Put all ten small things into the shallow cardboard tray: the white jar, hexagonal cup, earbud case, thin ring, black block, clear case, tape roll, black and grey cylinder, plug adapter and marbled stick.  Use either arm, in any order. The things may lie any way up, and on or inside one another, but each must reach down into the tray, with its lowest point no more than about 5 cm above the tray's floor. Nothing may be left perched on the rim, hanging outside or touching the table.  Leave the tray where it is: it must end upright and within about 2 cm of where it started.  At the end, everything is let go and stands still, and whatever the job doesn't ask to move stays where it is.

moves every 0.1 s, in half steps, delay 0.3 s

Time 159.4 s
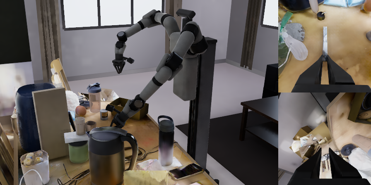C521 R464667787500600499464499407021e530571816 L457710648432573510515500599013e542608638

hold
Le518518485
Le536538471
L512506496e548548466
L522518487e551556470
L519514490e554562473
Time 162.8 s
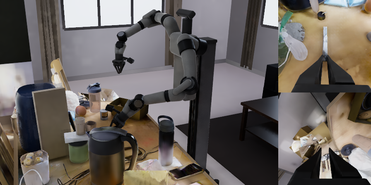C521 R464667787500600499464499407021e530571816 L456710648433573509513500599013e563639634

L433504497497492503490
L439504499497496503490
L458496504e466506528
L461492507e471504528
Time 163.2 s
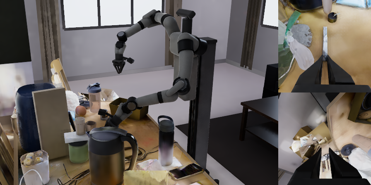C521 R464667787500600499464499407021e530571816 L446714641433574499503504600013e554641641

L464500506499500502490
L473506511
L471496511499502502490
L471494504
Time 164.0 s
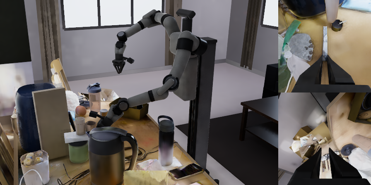C521 R464667787500600499464499407021e530571816 L434716639433574496502507600013e541640650

L480494510
L480494510499502504490
L481494510499504504490
L484494509
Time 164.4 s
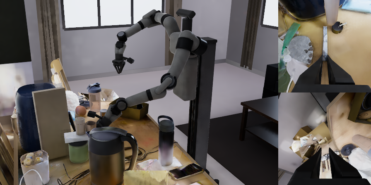C521 R464667787500600499464499407021e530571816 L432716639433574495502508600013e539639652

L487494506
L491494507
L491494507
L491494507
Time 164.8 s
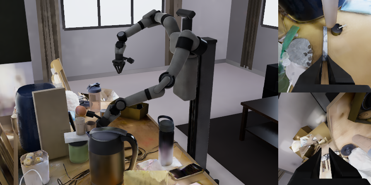C521 R464667787500600499464499407021e530571816 L430716640433574495503509600013e536638653

L491494507
L494494506
L497496503
hold
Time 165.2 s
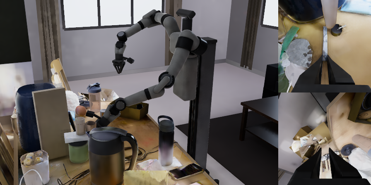C521 R464667787500600499464499407021e530571816 L430716640432573496503509600013e536638654

hold
L497498509502502501490
L495498519
L496498522498506499490
L498500523496510499490
L498500518494514500490
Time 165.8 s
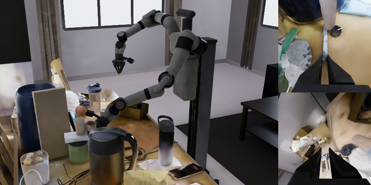C521 R464667787500600499464499407021e530571816 L429715641432573496504509600013e536638654

L496498516491518501490
L496498516489522502490
L498500512489524502490
L500500506489526500490
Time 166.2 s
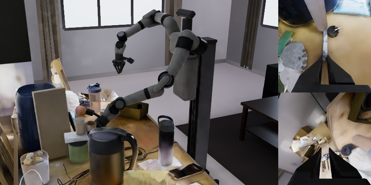C521 R464667787500600499464499407021e530571816 L428715645432573499511511599013e535637654

L502500505489528500490
L505504504489528502490
L509508505489528502490
L510510508491528501490
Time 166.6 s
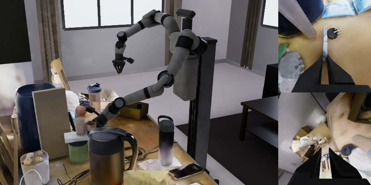C521 R464667787500600499464499407021e530571816 L426714650430571508529518594013e535636654

L508506507494530500490
L508504507494528500490
L508502507494528500490
L511504510496524501490
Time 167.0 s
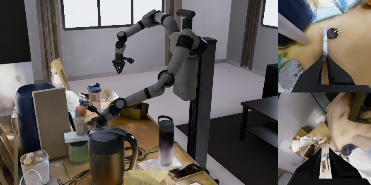C521 R464667787500600499464499407021e530571816 L427714653431570518547524585013e535635653

L514506509498518499490
L509504503498510499490
L511508500499508497490
L512508502499510497490
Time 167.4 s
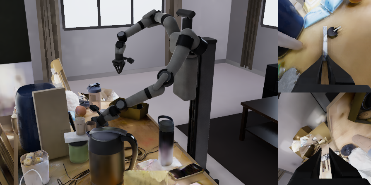C521 R464667787500600499464499407021e530571816 L428714656434570529562527574013e535634652

L512506502499510497490
L509504503498508499490
L511504500498508499490
L511506498498508499490
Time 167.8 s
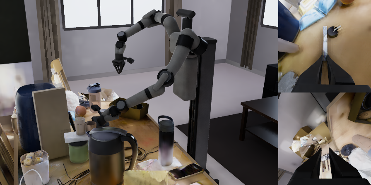C521 R464667787500600499464499407021e530571816 L429714658437570534567527569013e535634652

L509506499499506497490
L508506496
L506506496
L504502495
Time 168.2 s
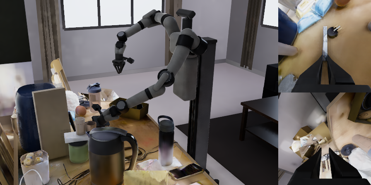C521 R464667787500600499464499407021e530571816 L430714659438570537570527566013e535634652

L504502495
L505504493
L503504497
hold
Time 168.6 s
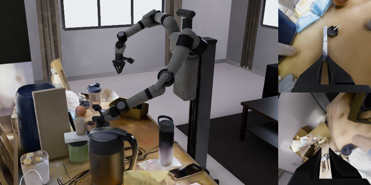C521 R464667787500600499464499407021e530571816 L430715659439570537571527565013e535634651

hold
L502492494
L503484486
L504470472
L505462468
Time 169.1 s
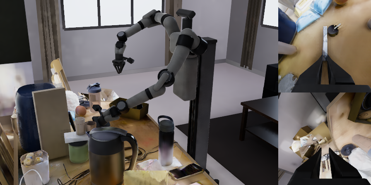C521 R464667787500600499464499407021e530571816 L431715659440570537571527565013e536633651

L533466480504500495490
L560476492509502488490
L557488491508500490490
L559500489509498488490
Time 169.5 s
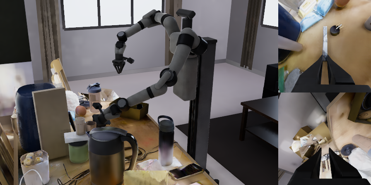C521 R464667787500600499464499407021e530571816 L432709655440570538572526565013e539631645

L566504507512500485490
L564506517512502485490
L560514511512502485490
L555522512511500487490
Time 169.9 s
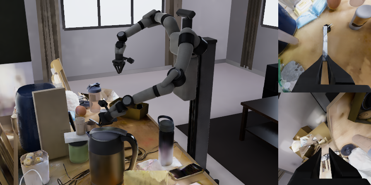C521 R464667787500600499464499407021e530571816 L444706656446572544574516565013e548628636

L548524513509500488490
L540520512508500490490
L526518510506500494490
L519522507
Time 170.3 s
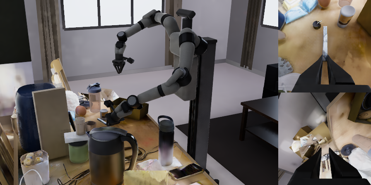C521 R464667787500600499464499407021e530571816 L455708658453573550576505565013e554626632

L514524507
L511520506
L507514505
L506516502
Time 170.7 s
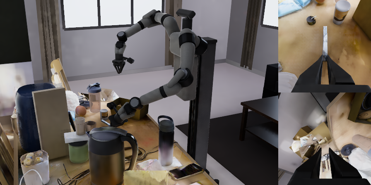C521 R464667787500600499464499407021e530571816 L459711660456573552576500564013e556627631

L503516503
L502518501
L498512506
L495506507501500503517
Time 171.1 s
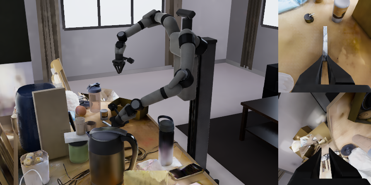C521 R464667787500600499464499407021e530571816 L461713660457573552576499564013e556628632

L495502507499500502517
L496502505499500502514
L496500505
L496500505
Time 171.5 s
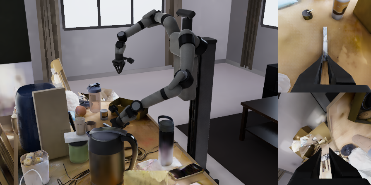C521 R464667787500600499464499407021e530571816 L461715660457574552577499564020e556629632

L497502503
hold
hold
hold
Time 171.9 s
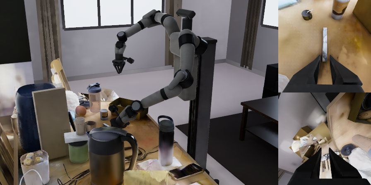C521 R464667787500600499464499407021e530571816 L461715660457573552577499564028e556629632

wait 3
L497490503494498494500
L494482506487498489500
L486478514479502482500
L480480520474502478500
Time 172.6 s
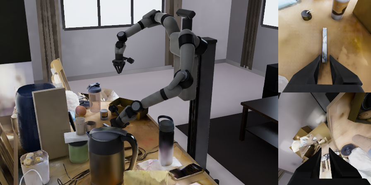C521 R464667787500600499464499407021e530571816 L461716660457574552576499565028e555629633

L477482528472504477500
L480488527470504476500
L484498522471502475500
L487502525473502473500
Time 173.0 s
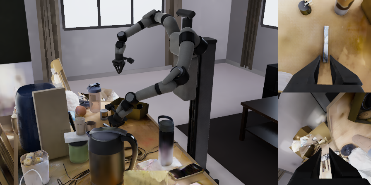C521 R464667787500600499464499407021e530571816 L459714662468587538576499566028e549624635

L486504527473504473500
L485502529473504475500
L489502526483502483500
L494504521493502491500
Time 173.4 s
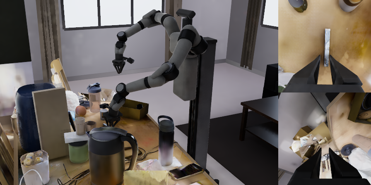C521 R464667787500600499464499407021e530571816 L456715664484597518576500565028e537621644

L502508505496500492500
L508510495498498495500
L507508498
L506504500
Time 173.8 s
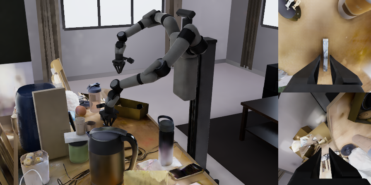C521 R464667787500600499464499407021e530571816 L453715669493599508577500564028e528620655

L506504502501500498473
L504502501501500498473
L504502501499500497487
L504502501499500497489
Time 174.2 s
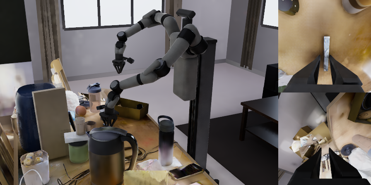C521 R464667787500600499464499407021e530571816 L454717668494600507576500564021e528620656

L504502501501500498489
L504500499501500498489
L504488499
L502474501
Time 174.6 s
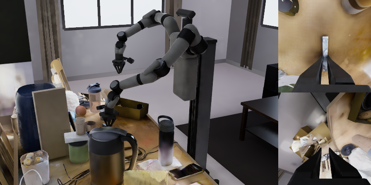C521 R464667787500600499464499407021e530571816 L454717668494600507577500564013e528620656

L505456504
L505442504
L510430514
L516422525
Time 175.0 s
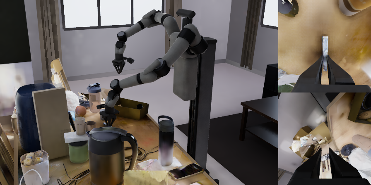C521 R464667787500600499464499407021e530571816 L454714669495600507577499564013e528619655

L510450514
L499480496
L503500486
L503502491
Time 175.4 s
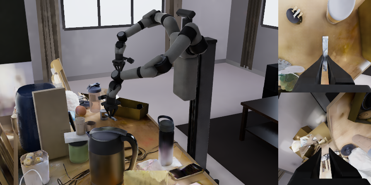C521 R464667787500600499464499407021e530571816 L456701674495600509577498564013e530614650

L503502492
L503502492
L503502492
L502502494
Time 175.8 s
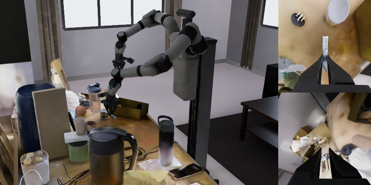C521 R464667787500600499464499407021e530571816 L456699674494600508577499564013e530612649

hold
hold
hold
L510486525511496504490
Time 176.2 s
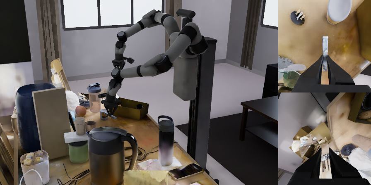C521 R464667787500600499464499407021e530571816 L456700673495600508577499564013e530612649

L520470552524494511490
L514474543522496510490
L517486542521494507490
L521488554524490509490
L521488554521494507490
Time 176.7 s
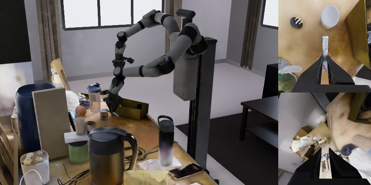C521 R464667787500600499464499407021e530571816 L459696679491598516576496565013e534614645

L520492556522494510490
L519488558525490513490
L520494552522494510490
L520496556515496501490
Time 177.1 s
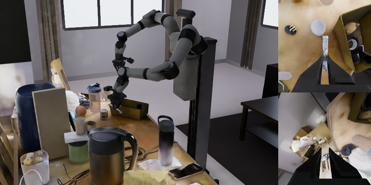C521 R464667787500600499464499407021e530571816 L463694689484594529572491569013e539620641

L515488563511492500490
L517484572511494500490
L521488582512496496490
L522492576508494495490
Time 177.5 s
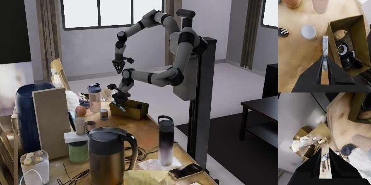C521 R464667787500600499464499407021e530571816 L468694698479590538568486572013e545629640

L518490579510494495490
L521492584511496493490e494542547
L520496580511494493490e497542550
L518500574508494495490
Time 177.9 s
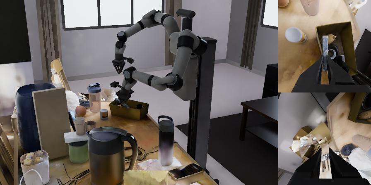C521 R464667787500600499464499407021e530571816 L473694711481589540564480574013e545638647

L524520570504496484490
L519528564499498478490
L505512544500500487490
L497518525497504486490
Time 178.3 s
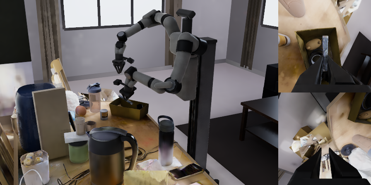C521 R464667787500600499464499407021e530571816 L478695725485589543560474576013e544646656

L495534507488506481490
L495524507490506486490
L493510514495506490490
L492514510493506489490
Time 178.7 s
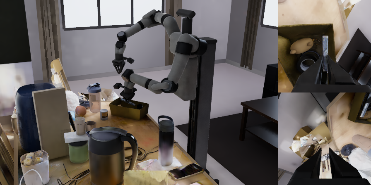C521 R464667787500600499464499407021e530571816 L481702730498592539556469577013e540649666

L494518506491506490490
L493502508497504497490e472466507
L490498509501504498490e476466502
L487502506
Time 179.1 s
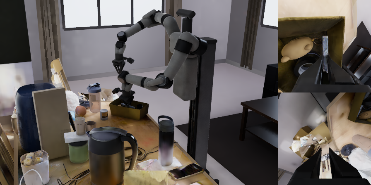C521 R464667787500600499464499407021e530571816 L481708731509594532556469577013e534643670

L490508505498500499490
L493506512e483476511
L493504512e483472505
L493504508
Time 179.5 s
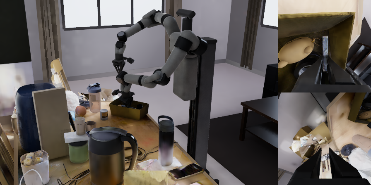C521 R464667787500600499464499407021e530571816 L481710730513595529556469577013e530638671

L489504507
L494500511
L491496512503502503514
L491494512503502503510e492488504
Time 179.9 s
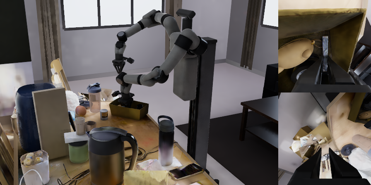C521 R464667787500600499464499407021e530571816 L481713730514595528556469577013e528635672

L491492512503500503508
L492494505
L491496507
L494496506
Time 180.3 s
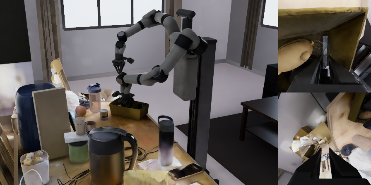C521 R464667787500600499464499407021e530571816 L481713731514595528557469576021e527634672

L496496505
L497498503
L497498503
L499498504
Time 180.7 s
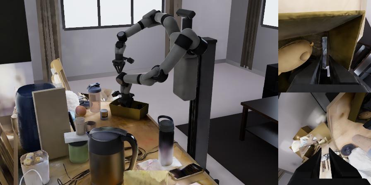C521 R464667787500600499464499407021e530571816 L481713731513595529557469576021e527634672

hold
hold
hold
L500486500
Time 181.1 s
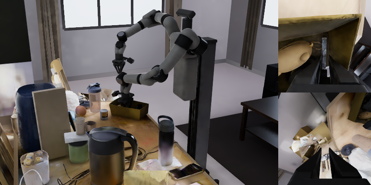C521 R464667787500600499464499407021e530571816 L481713732513595529557469576021e527634672

L498472499
L496454494500498506500
L495444485498494512500e506482460
L480442461500490519500e488406432
L451438429496488528500e489376426
L436448413494486530540
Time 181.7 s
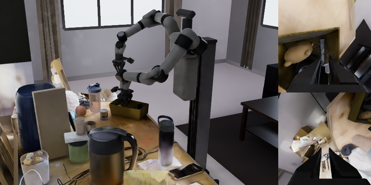C521 R464667787500600499464499407021e530571816 L479705734509595531557470576021e527632669

L446468427497488525540
L462486441500490517529e513466464
L475494457498494510510e505464481
L469494457498494512500
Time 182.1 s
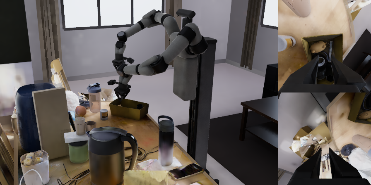C521 R464667787500600499464499407021e530571816 L470694723488594531555480581045e526615658

L463500450501492515500
L456502433500490519500
L473502450500494513500
L468502459500494513500e506484489
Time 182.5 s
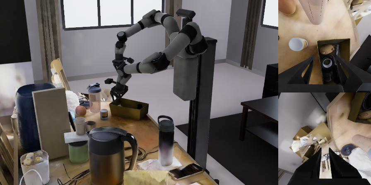C521 R464667787500600499464499407021e530571816 L462691716476592531553485583063e528611654

L457502455502492518500e505486491
L452506440500492519500
L476510455498496510500
L475516453498494510500
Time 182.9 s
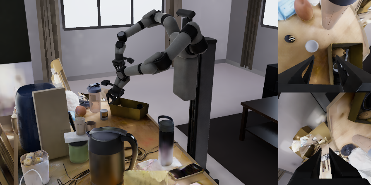C521 R464667787500600499464499407021e530571816 L454691707464588530549491586063e530609650

L460516452501492515500
L456522439500490517500
L474518459500492511500
L475520463502492511500
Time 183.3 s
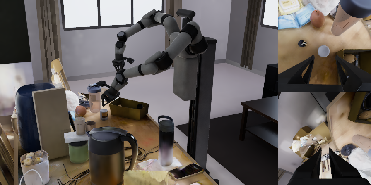C521 R464667787500600499464499407021e530571816 L445691699452583528547497588063e531609649

L460524458502492518500
L457530448500490517500
L477526468501494509500
L481522495504498508500
